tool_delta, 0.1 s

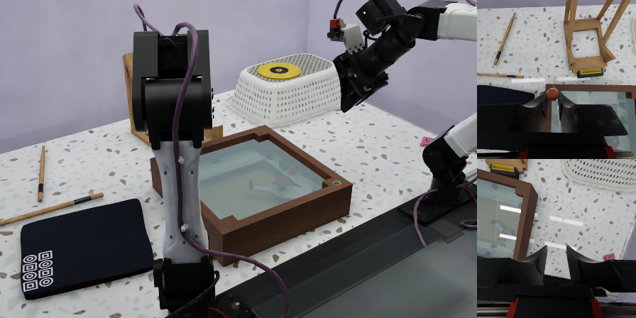R 242 489 1076, -49 75 45, 69 1 73, 43. L -157 517 982, -44 62 65, 83 0 56, 20. Camera 654, 0 51 86, 100 0 0

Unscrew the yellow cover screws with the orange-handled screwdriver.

R500500500500500500501 L504497488498498504480
